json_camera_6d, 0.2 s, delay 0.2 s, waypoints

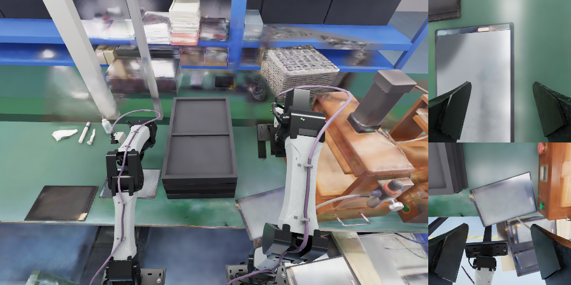R 201 42 681, 4 19 98, 100 -2 -4, 87. L -393 101 985, -77 49 40, 2 -61 79, 87. Camera 865, 1 -66 -75
{"right": {"position": [0.201, 0.042, 0.681], "rotation": [-0.009, -0.981, 0.192, 0.999, -0.017, -0.041], "gripper": 0.087}, "left": {"position": [-0.393, 0.101, 0.985], "rotation": [-0.632, -0.622, -0.462, 0.020, -0.609, 0.793], "gripper": 0.087}}

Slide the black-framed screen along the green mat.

{"right": {"position": [0.197, 0.028, 0.681], "rotation": [-0.006, -0.992, 0.123, 1.000, -0.008, -0.015], "gripper": 0.087}, "left": {"position": [-0.394, 0.102, 0.985], "rotation": [-0.637, -0.613, -0.468, 0.018, -0.618, 0.786], "gripper": 0.087}}
